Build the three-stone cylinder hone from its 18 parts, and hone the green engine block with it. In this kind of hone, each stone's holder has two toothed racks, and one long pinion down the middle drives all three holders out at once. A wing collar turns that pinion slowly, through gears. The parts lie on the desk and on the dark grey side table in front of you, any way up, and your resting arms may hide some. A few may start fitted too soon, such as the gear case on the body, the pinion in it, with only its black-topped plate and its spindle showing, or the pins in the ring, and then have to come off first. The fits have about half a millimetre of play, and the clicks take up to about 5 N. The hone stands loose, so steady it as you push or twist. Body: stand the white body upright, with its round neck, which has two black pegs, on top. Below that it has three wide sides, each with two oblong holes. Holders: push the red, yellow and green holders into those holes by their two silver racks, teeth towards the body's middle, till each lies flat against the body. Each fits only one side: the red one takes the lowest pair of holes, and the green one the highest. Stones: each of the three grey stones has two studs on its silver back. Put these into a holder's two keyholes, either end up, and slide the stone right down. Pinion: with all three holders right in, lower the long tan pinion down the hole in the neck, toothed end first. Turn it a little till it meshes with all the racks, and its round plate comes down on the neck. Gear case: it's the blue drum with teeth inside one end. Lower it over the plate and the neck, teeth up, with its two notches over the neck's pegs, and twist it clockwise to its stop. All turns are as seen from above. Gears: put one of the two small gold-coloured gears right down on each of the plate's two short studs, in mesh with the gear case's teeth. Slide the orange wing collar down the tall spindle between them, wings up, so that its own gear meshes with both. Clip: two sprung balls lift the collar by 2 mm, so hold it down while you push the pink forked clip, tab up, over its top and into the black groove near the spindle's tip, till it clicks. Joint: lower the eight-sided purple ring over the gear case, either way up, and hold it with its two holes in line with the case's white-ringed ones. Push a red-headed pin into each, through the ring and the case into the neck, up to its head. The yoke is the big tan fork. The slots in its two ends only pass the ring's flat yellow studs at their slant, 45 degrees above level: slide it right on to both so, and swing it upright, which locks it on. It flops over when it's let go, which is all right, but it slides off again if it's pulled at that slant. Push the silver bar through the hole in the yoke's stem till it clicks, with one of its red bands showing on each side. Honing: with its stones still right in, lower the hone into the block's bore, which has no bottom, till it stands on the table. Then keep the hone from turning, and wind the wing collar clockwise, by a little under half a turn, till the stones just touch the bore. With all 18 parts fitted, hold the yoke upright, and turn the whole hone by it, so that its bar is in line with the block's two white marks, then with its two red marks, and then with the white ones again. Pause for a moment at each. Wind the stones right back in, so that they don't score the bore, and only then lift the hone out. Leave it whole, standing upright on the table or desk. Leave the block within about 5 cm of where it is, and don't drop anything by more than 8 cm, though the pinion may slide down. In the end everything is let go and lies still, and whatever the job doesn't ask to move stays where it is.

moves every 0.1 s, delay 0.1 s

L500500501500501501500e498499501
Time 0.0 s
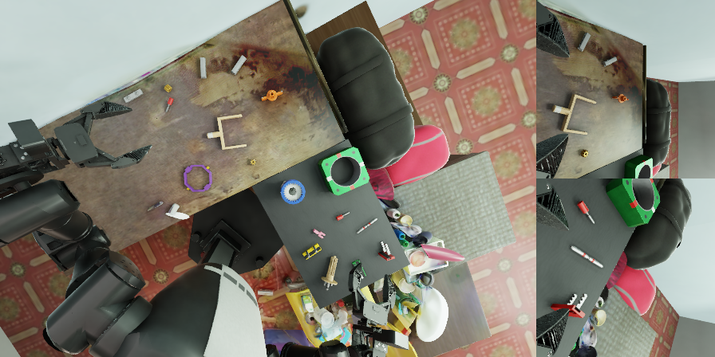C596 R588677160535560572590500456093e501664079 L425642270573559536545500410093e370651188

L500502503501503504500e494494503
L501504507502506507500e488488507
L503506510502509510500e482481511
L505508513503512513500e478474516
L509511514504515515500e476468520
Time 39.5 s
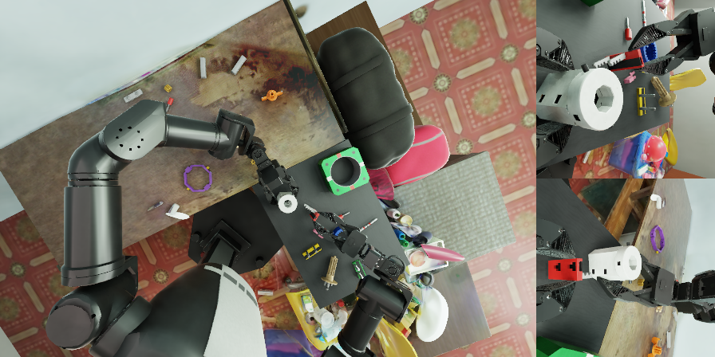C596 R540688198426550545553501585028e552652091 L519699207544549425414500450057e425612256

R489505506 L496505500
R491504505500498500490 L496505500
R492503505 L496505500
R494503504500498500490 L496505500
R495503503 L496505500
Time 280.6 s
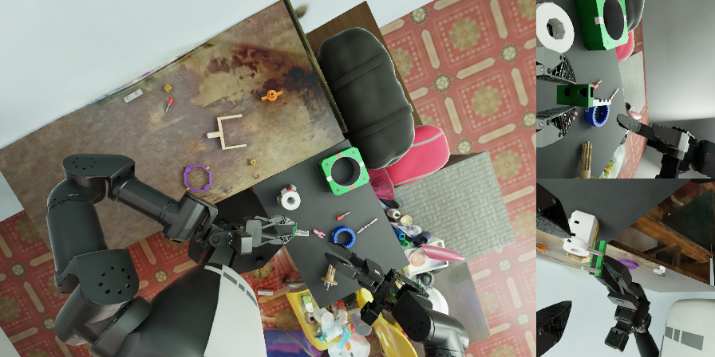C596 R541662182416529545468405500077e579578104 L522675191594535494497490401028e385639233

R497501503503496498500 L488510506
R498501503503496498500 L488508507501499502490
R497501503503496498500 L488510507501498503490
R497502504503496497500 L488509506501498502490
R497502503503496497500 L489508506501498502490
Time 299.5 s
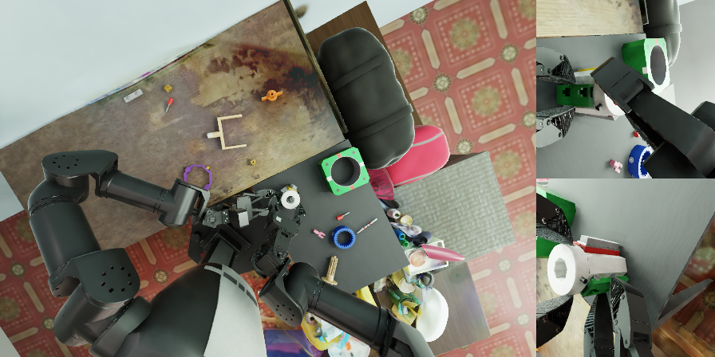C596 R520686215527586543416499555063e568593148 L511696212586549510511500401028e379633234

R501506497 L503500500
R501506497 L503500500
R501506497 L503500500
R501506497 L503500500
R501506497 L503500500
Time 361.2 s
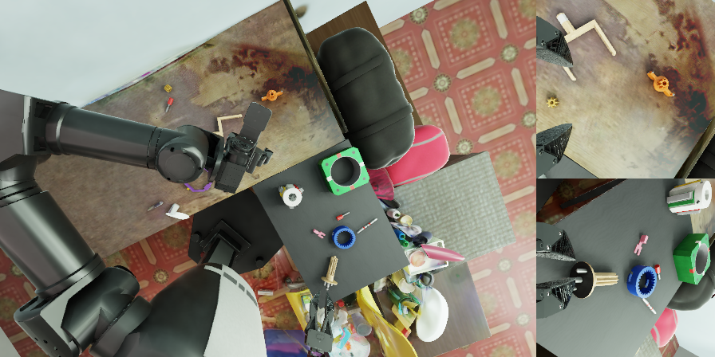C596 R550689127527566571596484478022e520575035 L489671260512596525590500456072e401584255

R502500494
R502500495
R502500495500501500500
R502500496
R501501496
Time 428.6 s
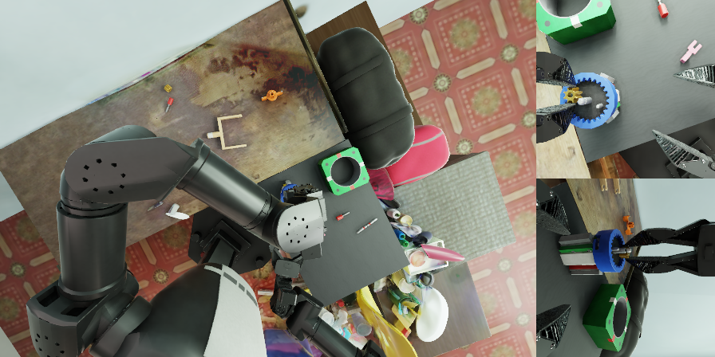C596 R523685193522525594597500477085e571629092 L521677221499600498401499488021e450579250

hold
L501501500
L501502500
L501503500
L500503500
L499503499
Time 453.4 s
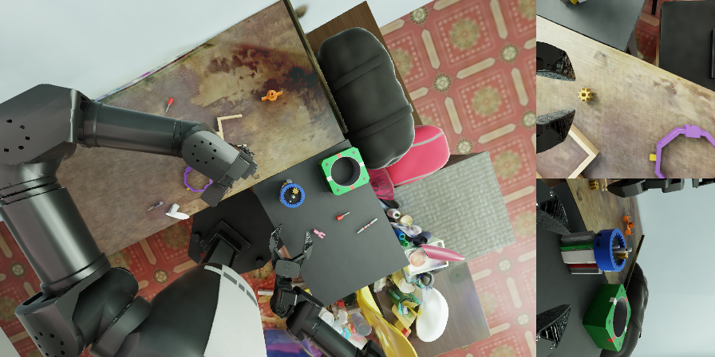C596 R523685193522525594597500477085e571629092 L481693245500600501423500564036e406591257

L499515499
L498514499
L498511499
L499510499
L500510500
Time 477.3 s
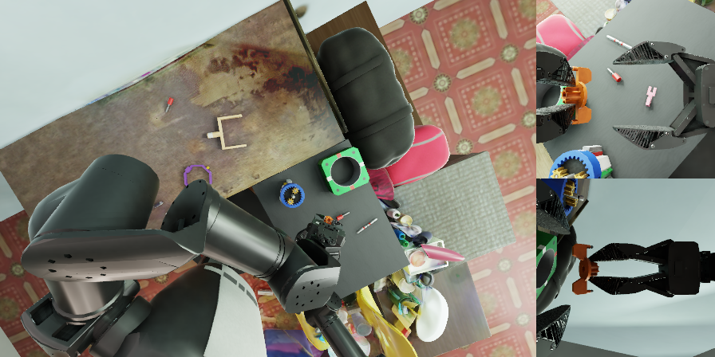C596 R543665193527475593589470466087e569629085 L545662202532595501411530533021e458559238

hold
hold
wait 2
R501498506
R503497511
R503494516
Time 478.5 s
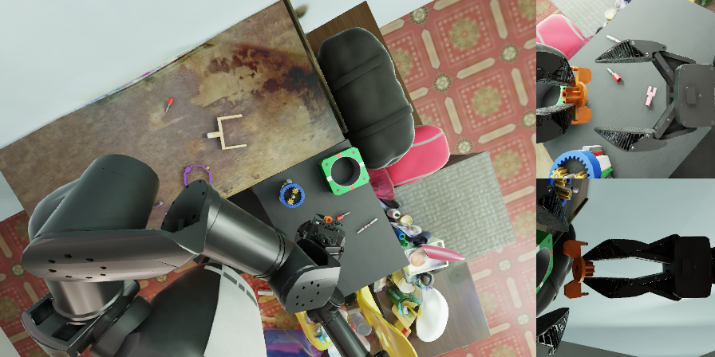C596 R545663200527476593590471466091e570629088 L545662202532595501411530533021e458559238

R501496507e498503498
R502499503
R501499503
R501499504
R501498506
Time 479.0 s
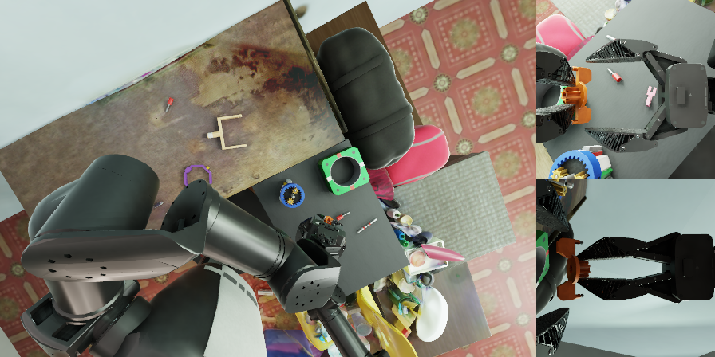C596 R545662203527476593590471466091e569630088 L545662202532595501411530533021e458559238

R501498505
R501498503500500499460
R501499502500500499460
R500499501500500500460
R500499501500500500460
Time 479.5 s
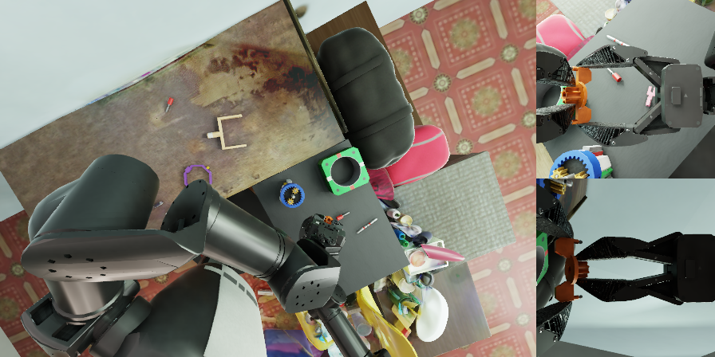C596 R546662204527476593589470466076e569630088 L545662203532595501411530533021e458559238

R500499501500500500460
R500499501500500500460
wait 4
L500501499500500500514
L500501499500500500511
L500501499500500501509
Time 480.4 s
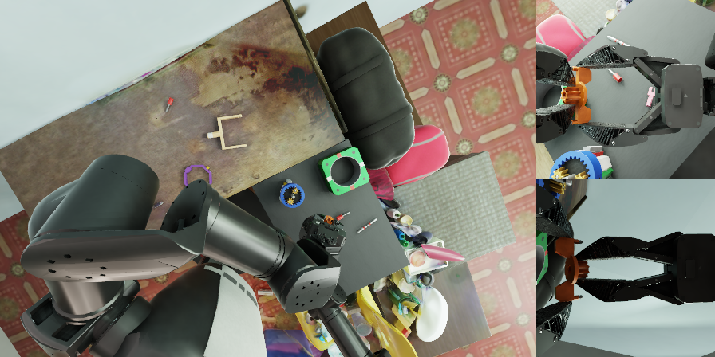C596 R546662205527476593589470466076e569630089 L545662203532595501411530533025e458559238

hold
hold
hold
hold
L498497500
L497494500
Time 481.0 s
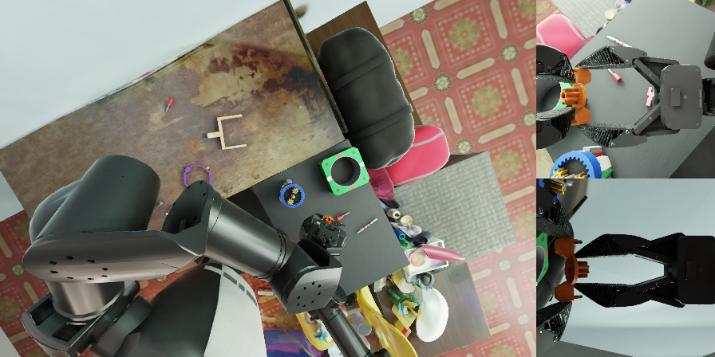C596 R546662205527477593589470466076e569630089 L545662202531595501410529533030e458559238

L496489500
L497486501e490500506
L498483502e489500507
L498484501
L500488502
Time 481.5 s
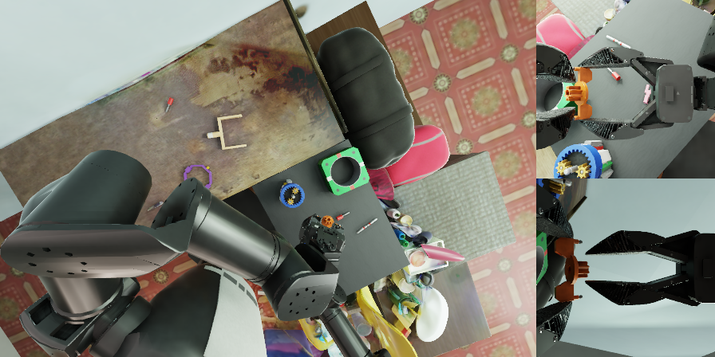C596 R546662205527476593589470466076e569630089 L543657202530595501410528534030e455558239

L501491503
L500492502
L500493502
L501496502e496502503
L501497502e497503503
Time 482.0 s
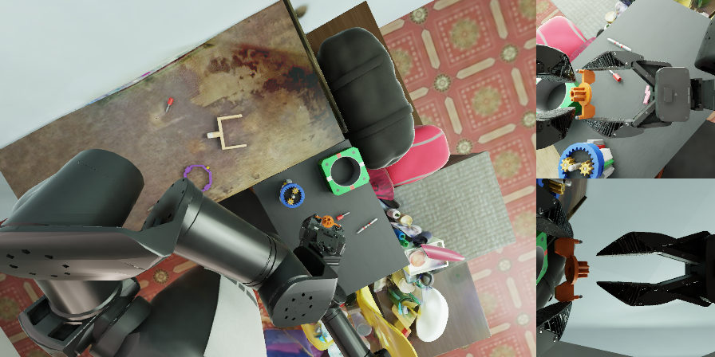C596 R546662205527476593589470466076e570630089 L542654202531595501410529534030e453557239

L501498502
L502498503
L502498503
L502498502
L501499502
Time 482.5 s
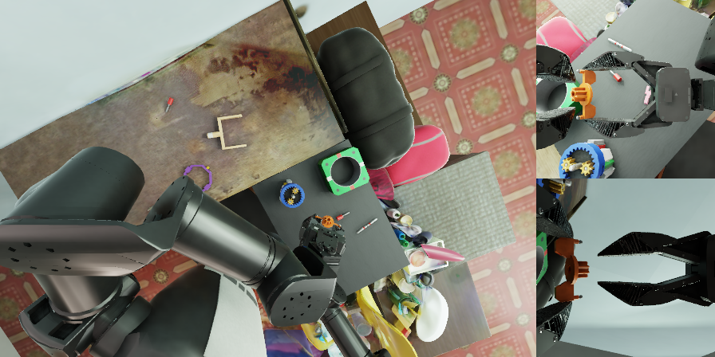C596 R546662205527476593589470466076e570630089 L542654202531595501410529533030e453558240

L501499501
hold
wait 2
R499500500500499498490 L497496504
R498500501500498496490 L494493509
R499501501499498494490 L493492511
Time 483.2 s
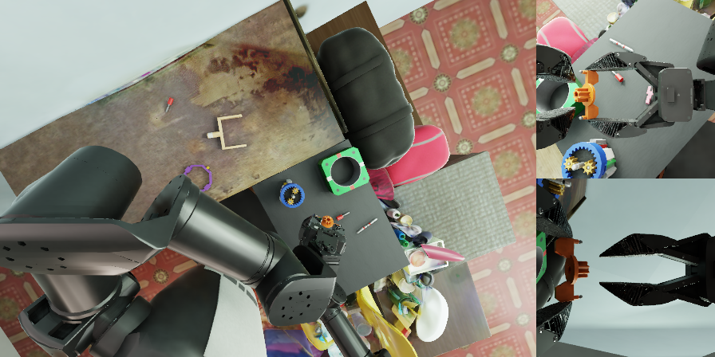C596 R545661205526476593589469467076e570630089 L542653203531595501410529533030e452558240

R499501501499498494490 L492493511
R499500500500499496490 L495496507
R499501500500499496490 L495496507
R498501500499499495490 L493495509
R498501501499498494490 L492493511
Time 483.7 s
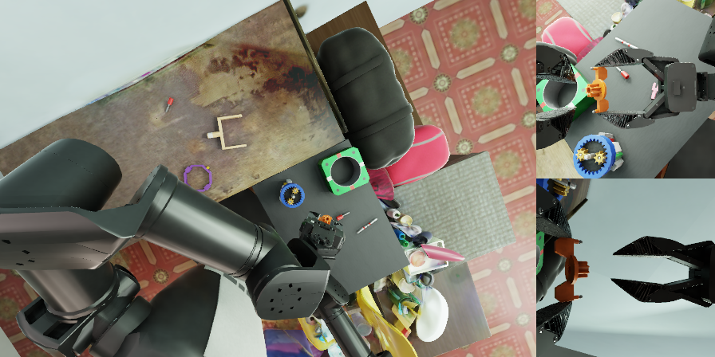C596 R545661205522474594587461469076e570629088 L539649208531595501410529533030e446556242

R497500501499498495490 L492493511
R498501501499498494490 L492493511
R497501500499498494490 L492493511
R499501500499499496490 L494496507
R499501500499498497490 L494496507
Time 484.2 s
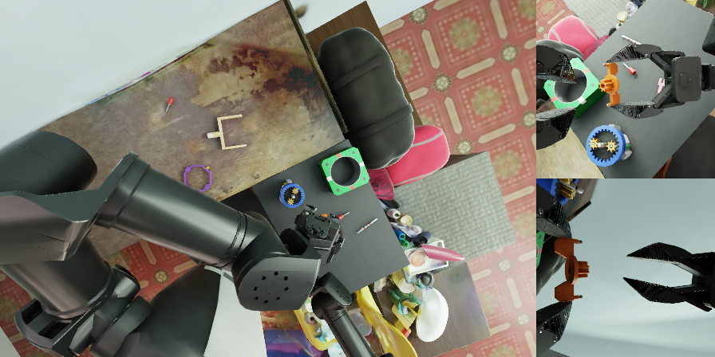C596 R544661206517474595584453472076e571628088 L536645213531595501410529533030e440555244

R497500500500498496490 L493495509
R498500500500498494490 L493493511
R498501500499498494490 L493493511
R499502501499498494490 L493493511
R498501501499498495490 L493493512
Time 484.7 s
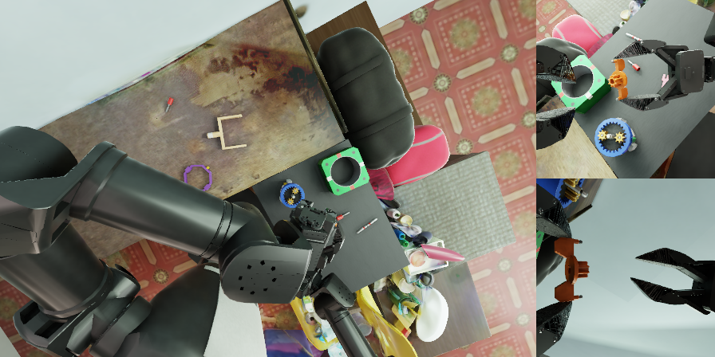C596 R543661206512473596580446475076e571626088 L533642217531595501410529534030e435555245

R498501500499499495490 L492492512
R499501499499499496490 L495495508
R497500500499498496490 L495495507
R497500501500498495490 L493495509
R497500501500498495490 L493493512
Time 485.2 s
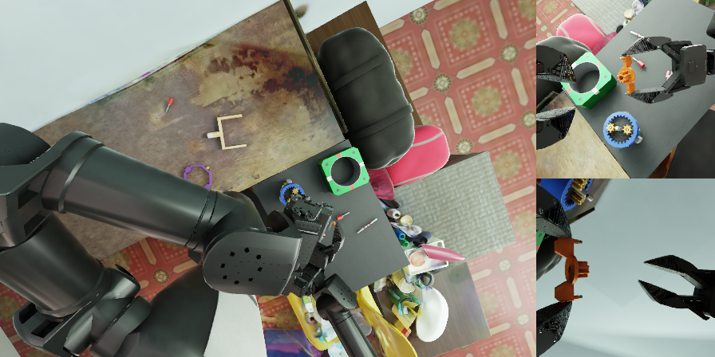C596 R542661207507473596576439477076e572625087 L530638222531595501410529534030e429555246

R498502500499498495490 L493493511
R498501500499499494490 L493492511
R498501500499499494490 L493493511
R496500501499498495490 L493493512
R498501500499498497490 L495496508
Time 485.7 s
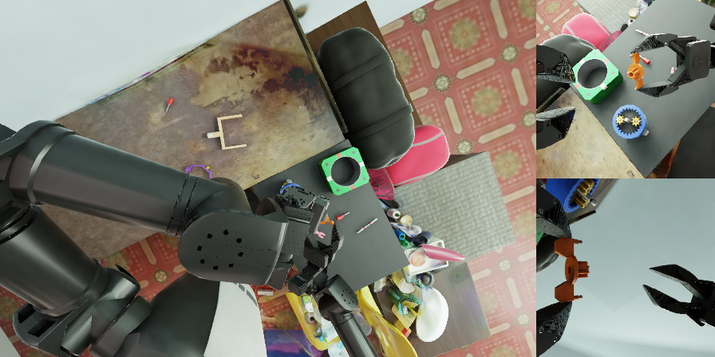C596 R541661208502474596570432480076e572624087 L527634227531595501410529534030e424556247

R497500500499498494490 L496495508
R496501501499497490490 L494494509
R495500502499496489490 L493492511
R497500501499497492490 L495495508
R497500501499497489490 L498499504
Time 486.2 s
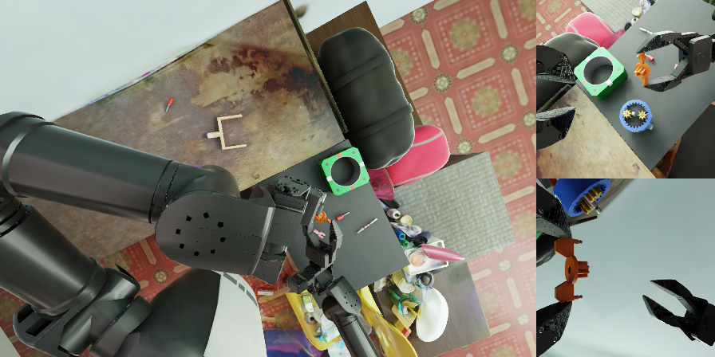C596 R540662208494475597561423484076e573622086 L524631231531595501410529533030e420556248

R494500502498495484490
R493499503498494482490
R494499503499494482490
R494500503498494482490
R494500504498495481490
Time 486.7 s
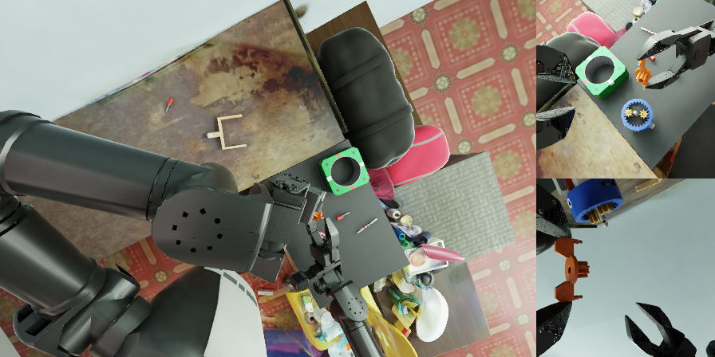C596 R537662210479483596537407492076e574618085 L524631232531595501410529533030e419556248

R493498503499495481490
R493498503498494482490
R494499503498494482490
R495499504499495482490
R494499504499495482490
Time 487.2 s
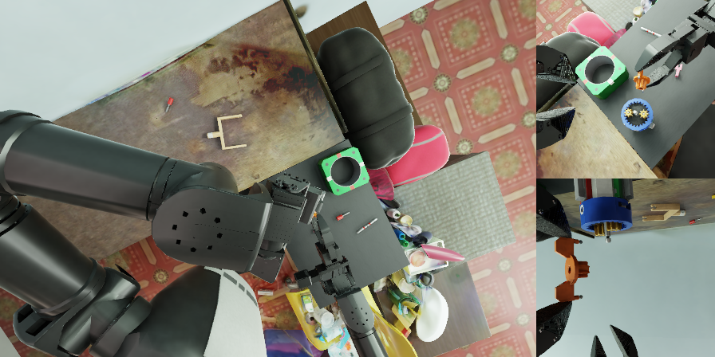C596 R533663212465496594504400497076e575613084 L524631232531595501410529533030e419556248

R493498503499494482490
R494497503499494482490
R495497504498495481490
R494498504499495481490
R494497504499494482490
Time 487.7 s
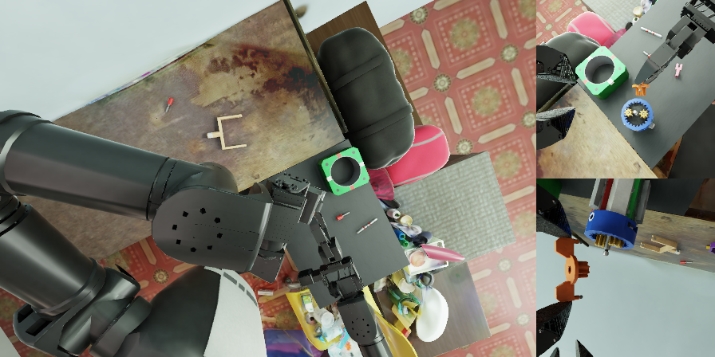C596 R530663214457513590471404500076e576609083 L524631232531595501410529533030e419556248

R495498504499494482490
R495496505499494482490
R494497504499494482490
R493496505499494481490
R493497505499494481490
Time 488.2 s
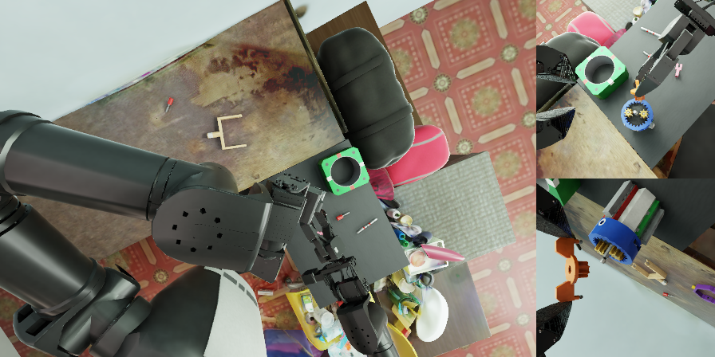C596 R528664215456531584441419499076e577605085 L524631232531595501410529533030e419556248

R492496505499494482490
R493497504499494482490
R493497504499494481490
R494497505499494481490
R493497505499493482490
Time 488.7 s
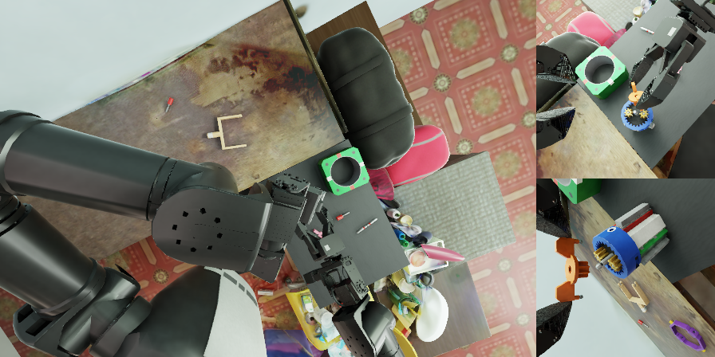C596 R525664217461549578418444494076e579601091 L524631232531595501410529533030e419556248

R493497505499494482490
R494497505500494482490
R495496503500496489490
R496497503500497490490
R496499502499496487490
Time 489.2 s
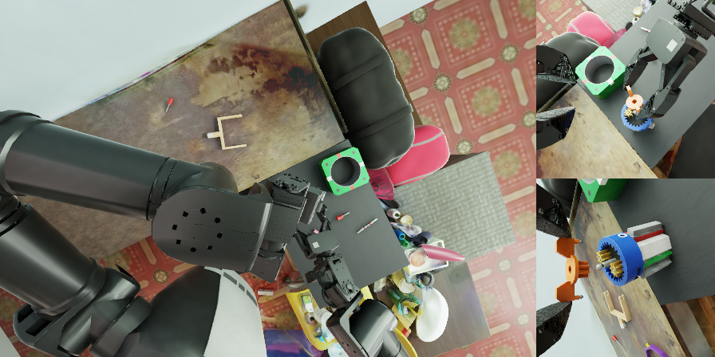C596 R522664219469560574406468487076e581597099 L524631232531595501410529533030e419556248

R494498502499496489490
R496498503500496490490
R496500502500496489490
R497499503499497489490
R497499502499498493490
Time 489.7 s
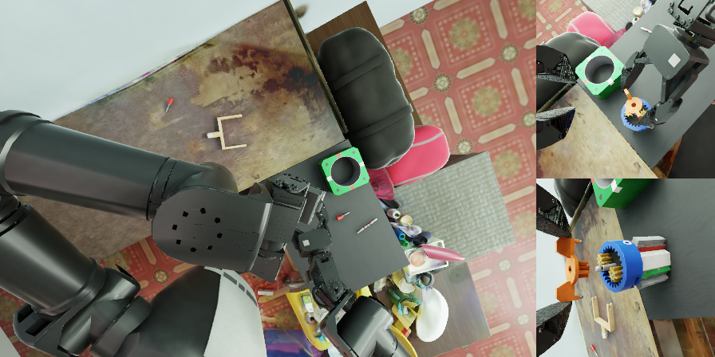C596 R521664220478567570403487481076e581594107 L524631232531595501410529533030e419556248

R498499502500498495490
R500502501500498495490
R499502501500499496490
R500502501500499496490
R499503500500499496490
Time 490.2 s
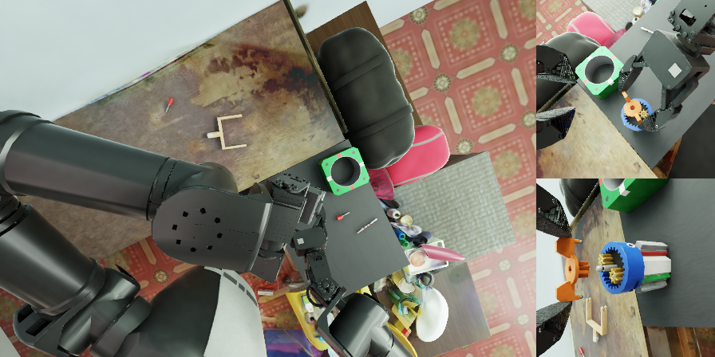C596 R520664221482570569402496479076e581592112 L524631232531595501410529533030e419556248

R500503500500499496490
R499503499
R500503500
R501503500
R501504499
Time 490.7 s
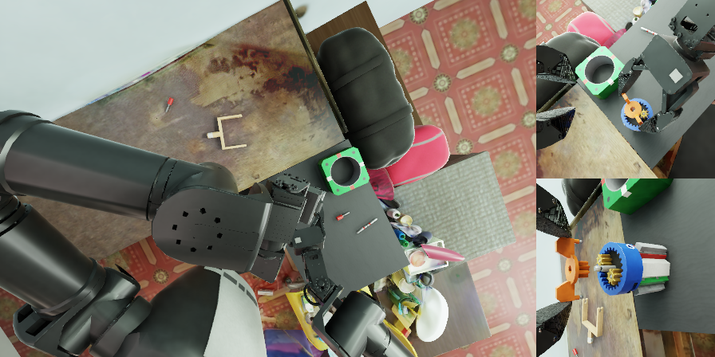C596 R519665221483570569403499477076e581592114 L524631232531595501410529533030e419556248

R501504499
R500505499
R501504500
R501503499
R501502500
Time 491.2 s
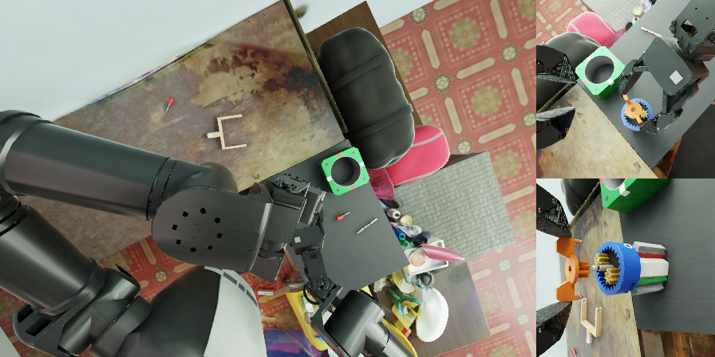C596 R519666221483570569403499477076e581592114 L524631232531595501410529533030e419556248

R501502500
R501502499
R501502499
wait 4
R500503501500498500490
R500506501500497499490
R501508501
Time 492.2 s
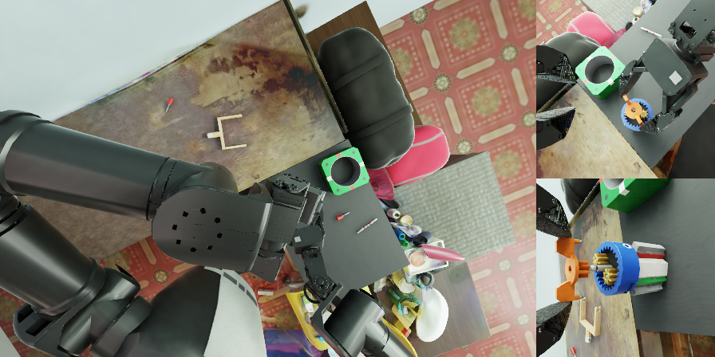C596 R519667221483570569403500476076e581593114 L524631232531595501410529533030e419556248

R499508500
R499508500
R500509500
R500508500
R500508500
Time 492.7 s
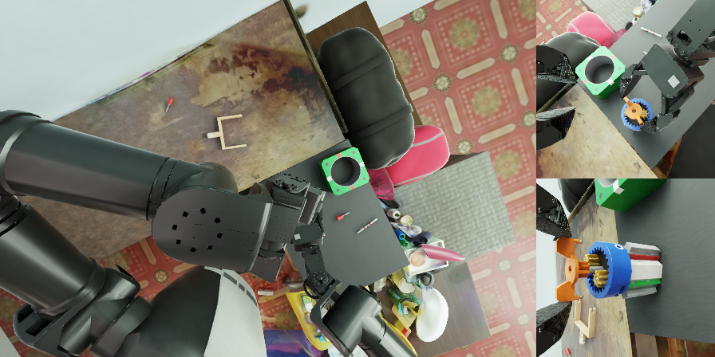C596 R519671221482570569403501475076e581595115 L524631232531595501410529533030e419556248

R500509500
R500509500
R500509500
R500508500
R500507500
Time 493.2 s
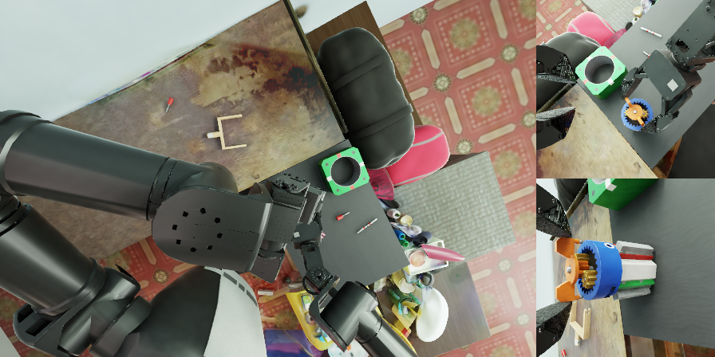C596 R519675221482570569403501475076e580597116 L524631232531595501410529533030e419556248

R500504500
R500505500
R500506500
R500507499
R501507498
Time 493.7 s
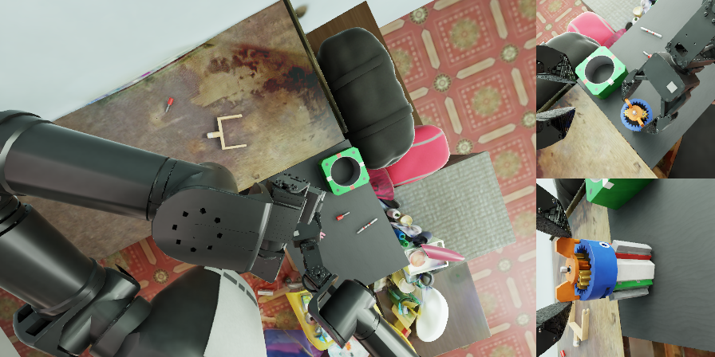C596 R519676222482570570403501475076e580598116 L524631232531595501410529533030e419556248

R501507497
R501507497
R501507497
R501507497
R501507497
R501507496
R501507496
R501507496
R501507496
R501507496
R501507496
R501507496
R501507496 L497504503496498500500e495505503
R501507496 L488515511487490501500e486517508
R501507496 L477530523476480502500e473531514
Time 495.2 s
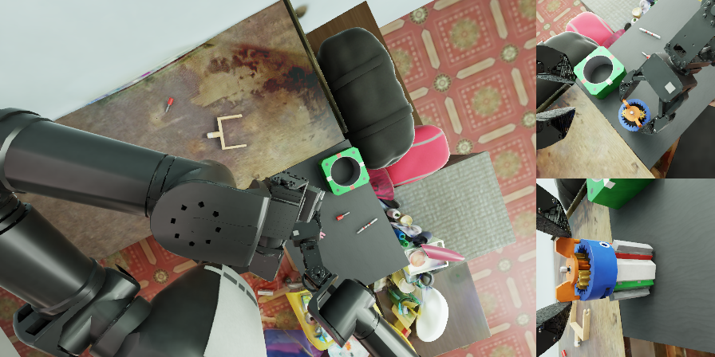C596 R519676222482569570403501475076e580598116 L522632232531595497409531529030e416559249

R501507496 L466544530468472504500e462544514
R501507496 L456554532462466505500e454552510
R501507496 L449560530460463505500e448554503
R501507496 L445561527462463505500e448551494
R501507496 L448556520467466505500e453544488
